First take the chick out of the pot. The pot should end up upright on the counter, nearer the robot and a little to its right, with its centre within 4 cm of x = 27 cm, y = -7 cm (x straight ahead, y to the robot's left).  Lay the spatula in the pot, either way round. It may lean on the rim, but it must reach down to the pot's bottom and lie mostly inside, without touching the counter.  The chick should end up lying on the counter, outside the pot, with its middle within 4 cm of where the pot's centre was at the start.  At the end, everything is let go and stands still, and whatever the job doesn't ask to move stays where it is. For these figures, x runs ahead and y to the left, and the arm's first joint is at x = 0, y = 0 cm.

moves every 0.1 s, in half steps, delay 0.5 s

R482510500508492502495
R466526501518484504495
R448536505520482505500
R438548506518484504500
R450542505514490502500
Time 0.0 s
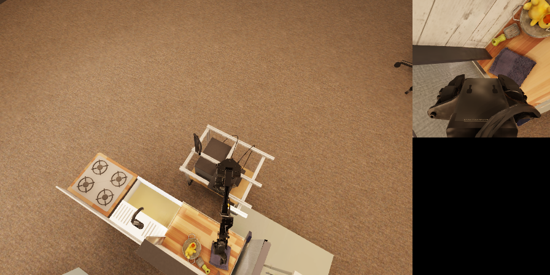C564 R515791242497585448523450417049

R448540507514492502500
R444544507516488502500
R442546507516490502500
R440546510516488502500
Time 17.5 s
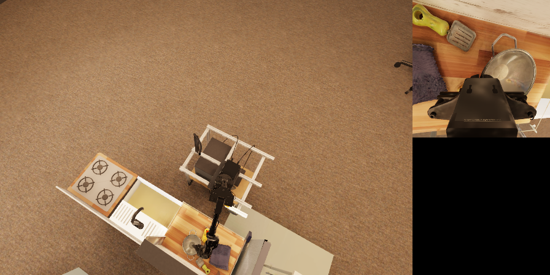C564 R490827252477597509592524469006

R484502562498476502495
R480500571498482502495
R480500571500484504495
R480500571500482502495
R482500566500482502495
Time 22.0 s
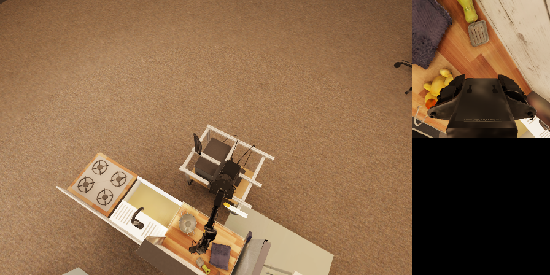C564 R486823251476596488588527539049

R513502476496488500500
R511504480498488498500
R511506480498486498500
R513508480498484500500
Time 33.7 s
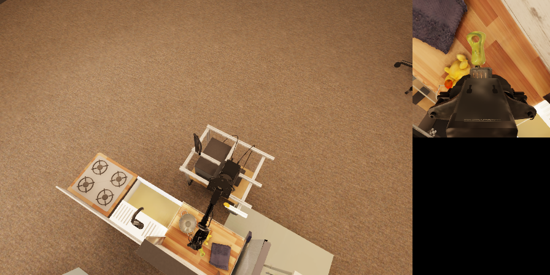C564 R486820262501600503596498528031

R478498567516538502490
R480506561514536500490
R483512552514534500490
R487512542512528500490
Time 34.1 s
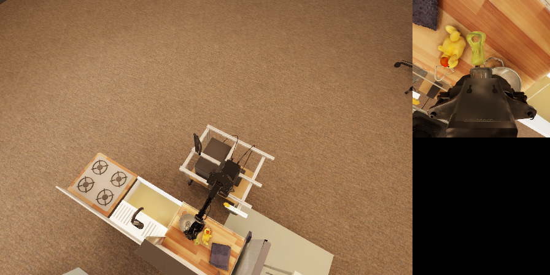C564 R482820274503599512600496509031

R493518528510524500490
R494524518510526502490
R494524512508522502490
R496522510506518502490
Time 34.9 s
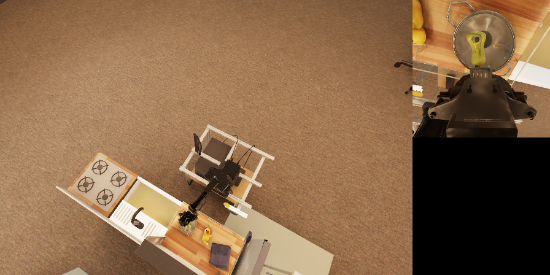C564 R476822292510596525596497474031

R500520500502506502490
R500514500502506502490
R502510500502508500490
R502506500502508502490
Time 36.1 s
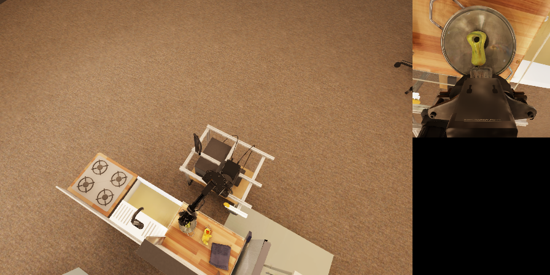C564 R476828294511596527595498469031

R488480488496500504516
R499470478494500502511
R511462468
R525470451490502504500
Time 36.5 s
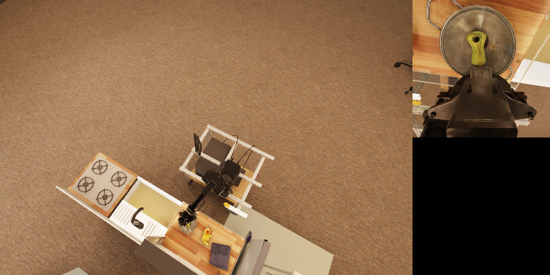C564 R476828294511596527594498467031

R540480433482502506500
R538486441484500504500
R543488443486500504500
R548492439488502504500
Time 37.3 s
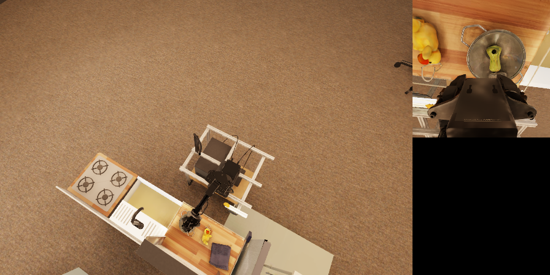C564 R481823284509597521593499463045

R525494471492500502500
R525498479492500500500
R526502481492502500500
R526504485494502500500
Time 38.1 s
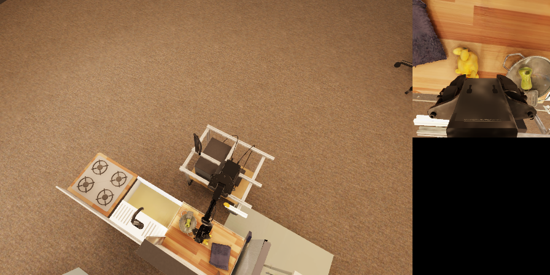C564 R493823268503600508592501461045

R518506490492500504500
R514504492494498502500
R510500496
R508498500
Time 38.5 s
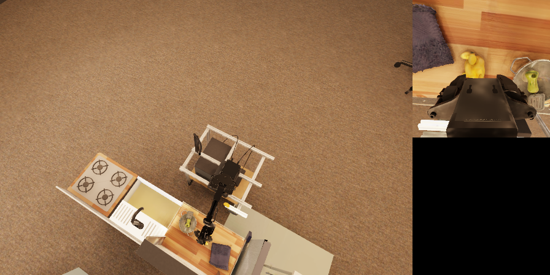C564 R495823266501600505591501459045

R506498500
R506500500
R506498500
R504498500
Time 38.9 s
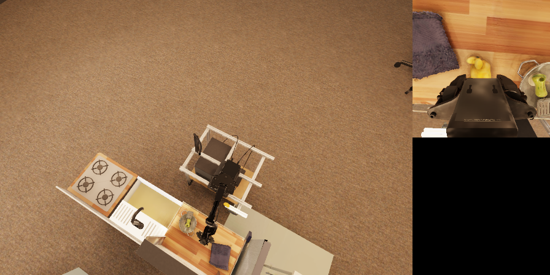C564 R497825264499600500591501458045

hold
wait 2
R504522502500502498500
R506538504502504498500
R506534506
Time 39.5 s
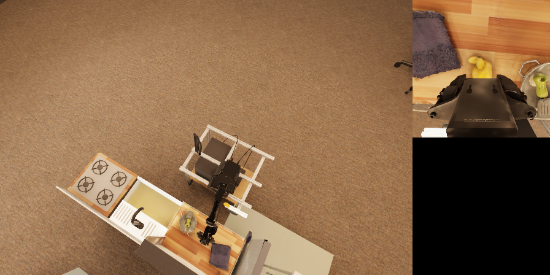C564 R498825264499600500591501458045

R502532504504500498500
R500530502
R500528504
R500524504502498498500
R500516502
R500514502
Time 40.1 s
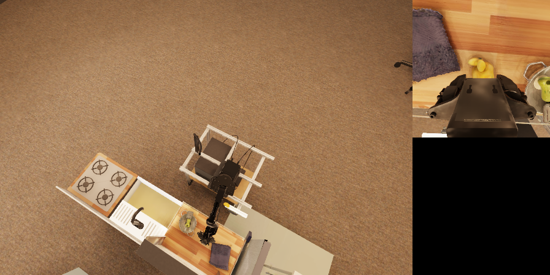C564 R498829263499600499591501458045

R500516500
R500520502
R500520502
R500514504
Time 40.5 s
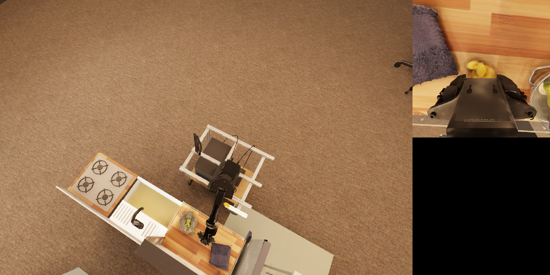C564 R498833264499600499591501458045

R500506502
hold
hold
hold
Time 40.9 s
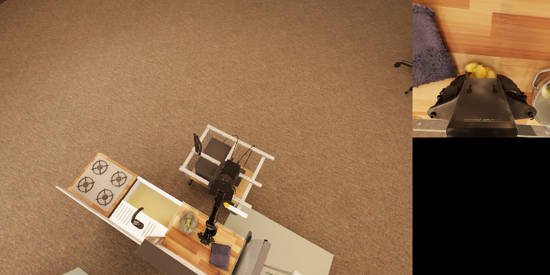C564 R498835263499600499591501458045

hold
hold
hold
hold
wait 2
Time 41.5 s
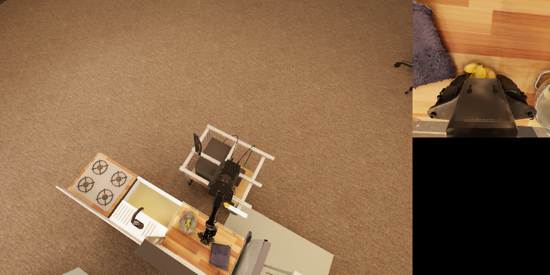C564 R498836264499600499591501458045

R500500500500500500475
R500500500500500500475
R500500500500500500486
R500500500500500500490
R500500500500500500490
R500500500500500500490
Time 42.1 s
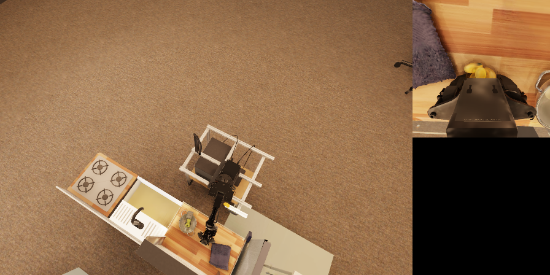C564 R499836264500600500590500457040

R498478492498500500490
R496456482494500502490
R482452482494500504490
R465450481496500504490
R474470489
R484486494
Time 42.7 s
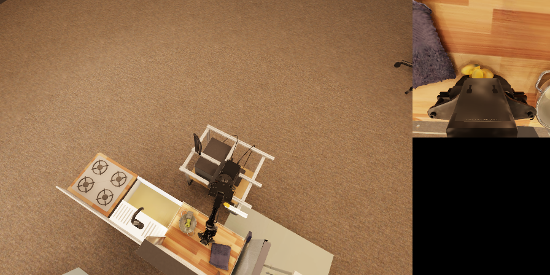C564 R499836264500600500590500457031

R494496500
R494496500
R494496500
R494496500
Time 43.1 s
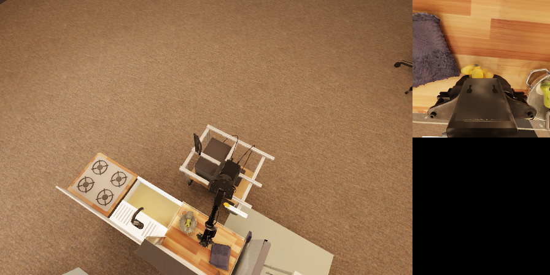C564 R497830262500600500590500457031

R496496498
R496496500
hold
hold
hold
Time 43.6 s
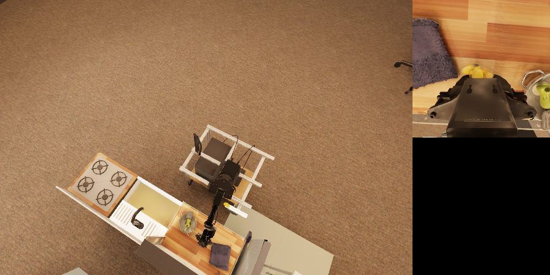C564 R496829261500600500590500457031

hold
R486506490
R472512483502500500490
R455514471
R447516465
R463512477
R470514483
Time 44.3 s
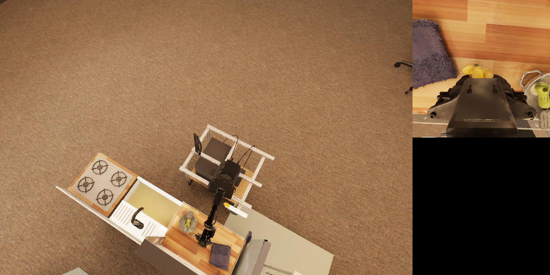C564 R495828261499600499591500458031

R469514479
R469512479
R478518487
R484522490
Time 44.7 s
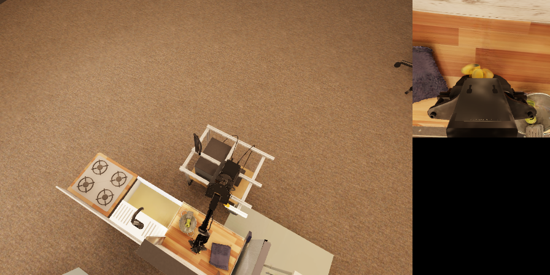C564 R486829254498600498590501457031

R490522492
R494518494
R494518496
R498520496
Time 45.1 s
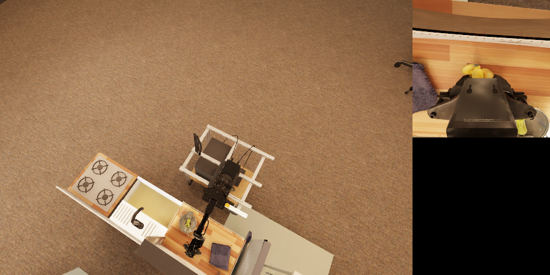C564 R481829250498600498591501458031

R500522498500500498490
R500520498
R500514498
R500510500
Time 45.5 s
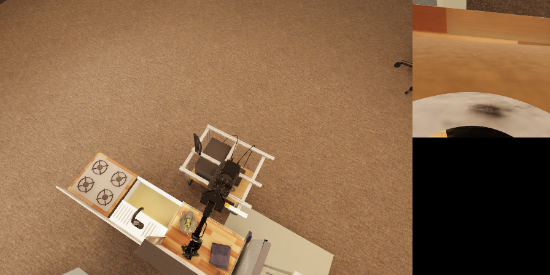C564 R478832248498600499591501458031

R500508498
R502506498
R502506498
R502506498
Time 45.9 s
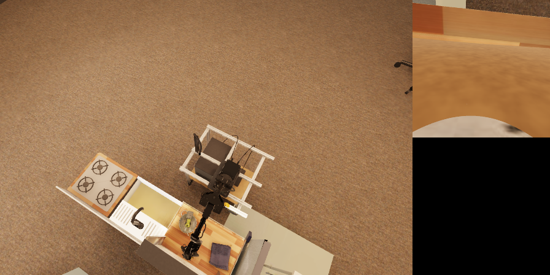C564 R478835248498600500591501458031

R502506500
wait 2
R502492500498500500516
R502484502498502500516
R502472502500502500510
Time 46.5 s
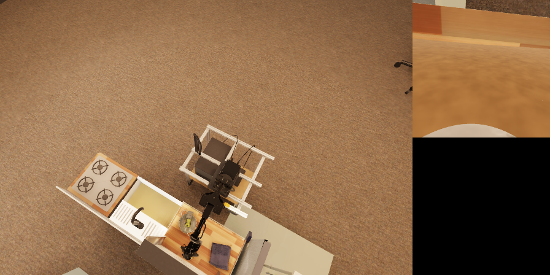C564 R477835248498600500591501458031

R502464504
R512436500
R520416493
R542416501500500500500
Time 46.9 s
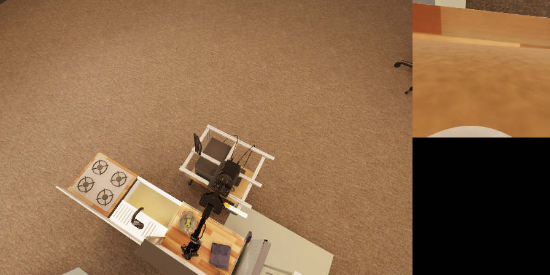C564 R477836248498600500591501458044

R564426512
R574442508
R572452508
R542474507
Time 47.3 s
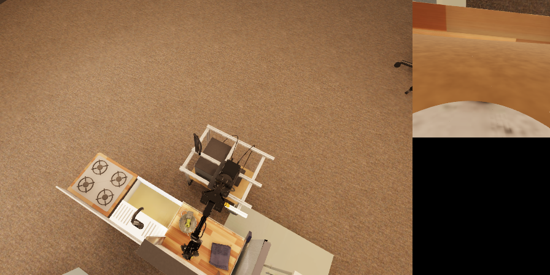C564 R478828249499600501591501458045

R520492503
R508500506504506500500
R508500506504506500500
R508502506504506498500
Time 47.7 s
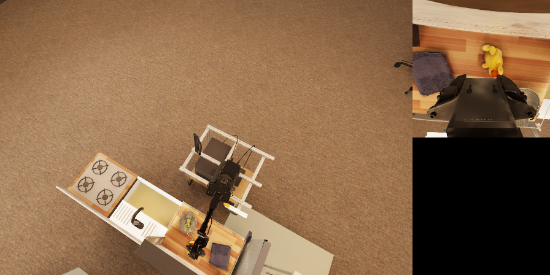C564 R487814249499600499592501460045

R508502504504506500500
R506500502
R504500502
R502502502
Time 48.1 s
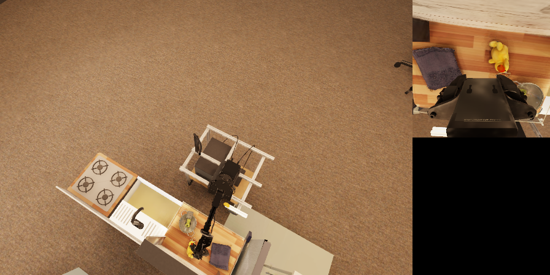C564 R491811249499600499592501461045

hold
hold
hold
hold
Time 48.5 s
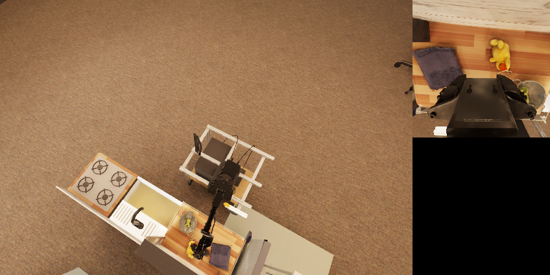C564 R491811250499600500591501458045

hold
hold
hold
hold
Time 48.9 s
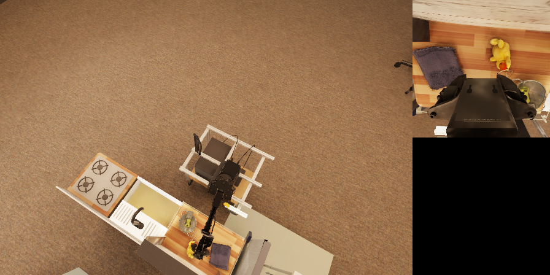C564 R492812250499600501591501458045

hold
hold
hold
hold
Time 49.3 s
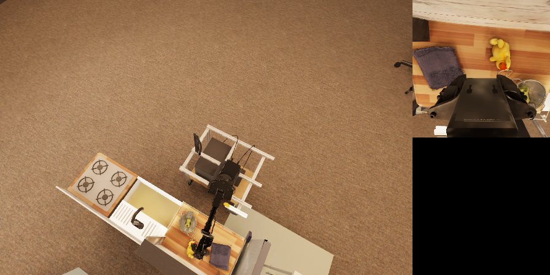C564 R492812250499600501591501458045

done
